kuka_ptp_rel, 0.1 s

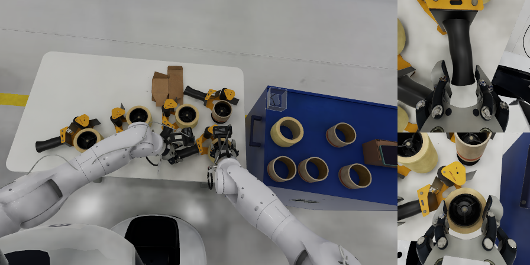R joints -74 -17 46 -109 -18 33 12, 401 -376 86, 68 -5 -73, 1 -100 7, 81. L joints 33 -103 -22 -45 52 -25 -48, 375 -201 39, -1 -52 -85, -97 -21 14, 54. Camera 154 -205 934, 34 -8 -94, -3 -100 8

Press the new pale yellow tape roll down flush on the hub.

R: PTP_REL {A1 0.04, A2 -0.20, A3 -0.09, A4 0.22, A5 -0.12, A6 -0.06, A7 -0.04}
R: GRIP(80.4)
L: GRIP(13.1)
